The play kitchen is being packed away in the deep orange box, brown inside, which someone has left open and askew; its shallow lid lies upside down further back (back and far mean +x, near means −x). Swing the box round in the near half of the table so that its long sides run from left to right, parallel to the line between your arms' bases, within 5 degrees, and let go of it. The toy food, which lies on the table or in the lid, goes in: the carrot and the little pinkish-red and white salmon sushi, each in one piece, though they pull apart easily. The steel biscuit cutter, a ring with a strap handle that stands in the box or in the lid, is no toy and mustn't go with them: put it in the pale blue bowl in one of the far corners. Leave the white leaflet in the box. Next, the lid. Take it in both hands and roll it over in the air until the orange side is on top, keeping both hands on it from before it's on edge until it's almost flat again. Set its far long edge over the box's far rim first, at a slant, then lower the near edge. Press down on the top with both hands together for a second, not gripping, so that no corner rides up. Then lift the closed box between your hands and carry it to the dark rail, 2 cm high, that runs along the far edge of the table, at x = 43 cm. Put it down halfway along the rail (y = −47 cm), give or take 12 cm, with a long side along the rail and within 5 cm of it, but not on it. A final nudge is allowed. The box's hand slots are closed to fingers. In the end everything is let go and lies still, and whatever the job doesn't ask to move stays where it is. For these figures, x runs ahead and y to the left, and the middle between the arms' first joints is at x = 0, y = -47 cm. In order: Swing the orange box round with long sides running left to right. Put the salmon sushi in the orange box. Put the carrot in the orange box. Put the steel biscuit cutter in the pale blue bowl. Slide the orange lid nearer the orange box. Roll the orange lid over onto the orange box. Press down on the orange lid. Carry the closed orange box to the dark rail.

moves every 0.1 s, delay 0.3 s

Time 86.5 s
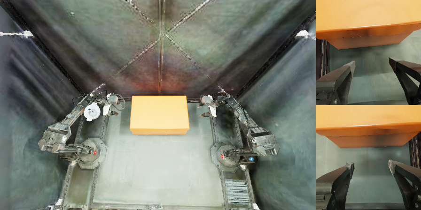C563 R566748364435576495496503600061 L432749363564576495496497400061

R498506502495502501500 L503492505503500498500
R498507502495502501500 L503492505503500499500
R498507502495502501500 L503492505503500499500
R498506501495501501500 L503492505503500499500
R498506501495502501500 L503492505503500498500
R499507502495502501500 L503492504
R498507502495502501500 L503492505503500498500
R498507501495502501500 L503492505503500499500
R498507501495501501500 L503492505
R498507501495501500500 L503492505503500499500
R498507501495502501500 L503492504
R498507502495502501500 L503492504
R498506502495502501500 L502493503
R498507501495501501500 L502495502
R498507501495501501500 L502497501
R498507501495501501500 L502498501
R498507501495501501500 L502498501
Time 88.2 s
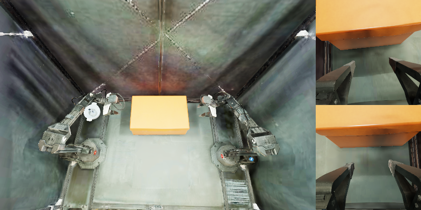C563 R566748364435576496496503600061 L433747364565576496496499400061

R498507501495501501500 L502498500
R498507502495502501500 L501499500
R498507501495501501500 L501499500
R498507501495501501500 L501499500
R498507501495501501500 L501499500
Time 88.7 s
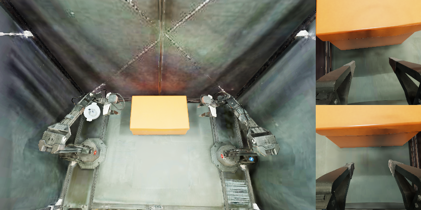C563 R566748364435576496496503600061 L433747364565576497496499400061

R498506501495501501500 L501499500
R498507501495501501500 L501499500
R498507502495502501500
R498507502495502501500
R498507502495501501500
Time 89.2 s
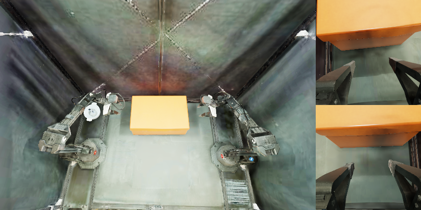C563 R566748364435576496496503600061 L433747364565576497496499400061

done
